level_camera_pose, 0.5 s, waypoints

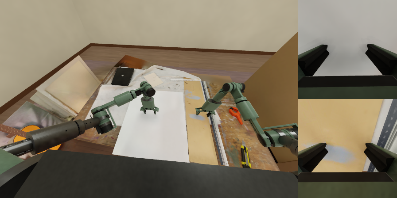R 435 770 464, -10 99 1, 98 11 -14, 75. L -12 768 492, 10 100 -1, 98 -10 -15, 75. Base. Head 5 50. Camera 778, -2 76 65, 100 3 0
R609693366490599501598511486075 L497692373510600499598490485075 B500500500 E500500

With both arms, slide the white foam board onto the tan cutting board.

R608687366490599501598510486075 L496687372510600499598490485075
